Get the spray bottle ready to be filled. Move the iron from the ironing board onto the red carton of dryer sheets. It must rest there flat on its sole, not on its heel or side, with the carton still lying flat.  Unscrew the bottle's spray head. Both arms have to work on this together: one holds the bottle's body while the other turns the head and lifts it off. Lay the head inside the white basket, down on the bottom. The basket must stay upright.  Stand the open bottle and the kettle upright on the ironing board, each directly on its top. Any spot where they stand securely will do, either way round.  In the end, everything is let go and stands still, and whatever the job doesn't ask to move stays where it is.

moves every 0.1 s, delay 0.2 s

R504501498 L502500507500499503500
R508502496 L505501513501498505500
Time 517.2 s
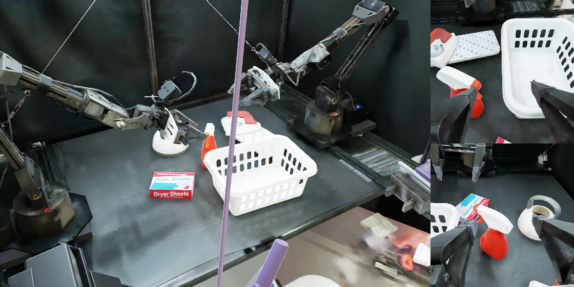C534 R515618493410522462459489590062 L490627460583539539544497410061

R514503492 L510497525502497508500
R518502489 L514495535502496510500
R520503489 L515494540501496511500
R520503489 L516494541500497511500
R519502491497501500500 L516494540499499510500
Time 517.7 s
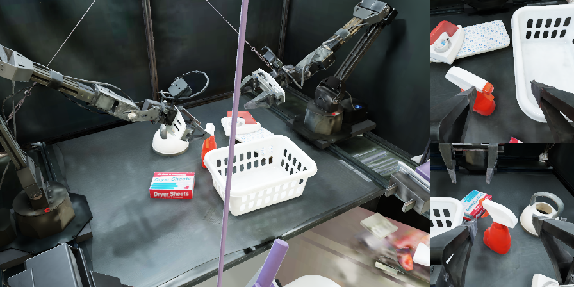C534 R519620491410522462459487590062 L492630467576549542546504411061

R519502491497501500500 L516492540499500510500
R515501492497501500500 L516491539498501508500
R512501495 L516491540497501507500
R506500498 L516491540497503506500
R503499500 L516489539497505505500
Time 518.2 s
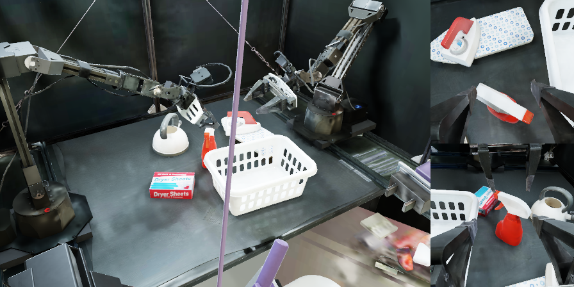C534 R527622486410522462458488590062 L498631484566564540544510411061

L516489539497506504500
L516489538496507503500
L515495537496509502500
L515498536496510502500
L515502535496511500500
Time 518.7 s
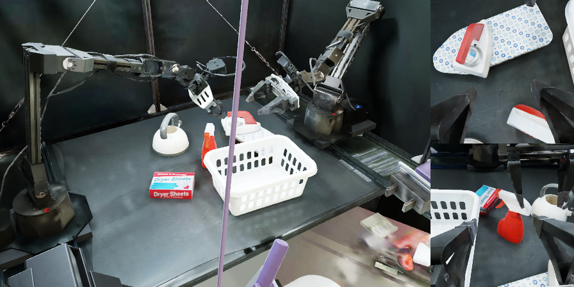C534 R528622486410522463460489591062 L504633500561573529534509407061

L514503531496511499500
L510497522498508498500
L509493519499507497500
L510491516500508496500
L509491516500508496500
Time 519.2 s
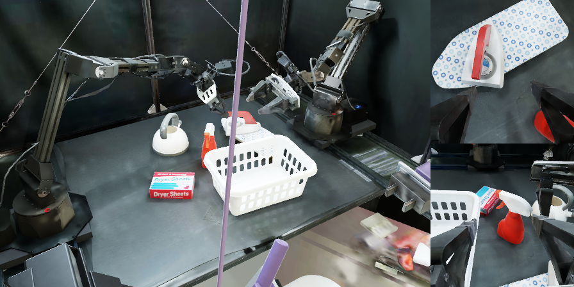C534 R528621486410522462459489591062 L509640512561578514520502402061

L507490514501506496500
L506488513501504496500
L505485508502503496500
L505484507502503496500
L505484508502503496500
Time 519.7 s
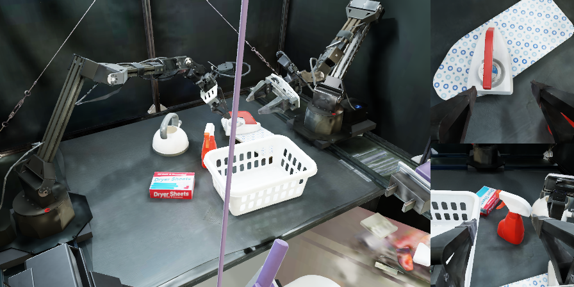C534 R528621486410521462459489591062 L511644517563577506511499401061

L506485510502504496500
L505485510502504496500
L505483509502503496500
L504482507502502496500
L503481504503501496500
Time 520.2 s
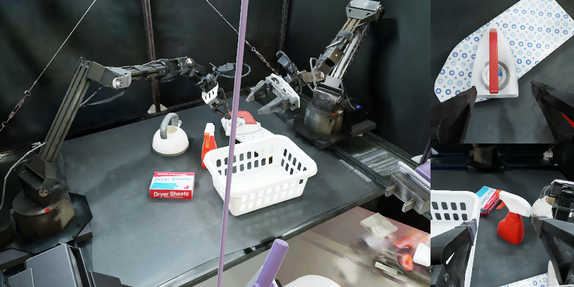C534 R528621486410521462459489591062 L512646519564577502506498400061

L503480503503501497500
L503480503503500497500
L503480503503500497500
L503480503503500497500
L503481502502500497500
L502484502502500497500
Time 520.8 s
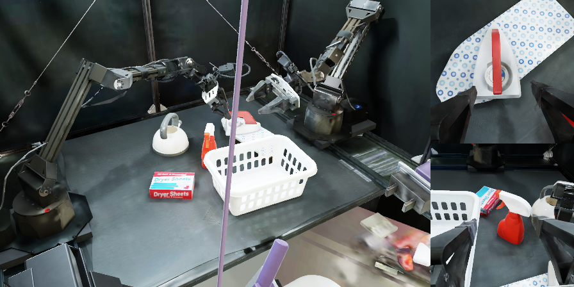C534 R528621486410521462459489591062 L513646520564577501505498400061

L501486501
L500489501
L499495501
L499498501
hold
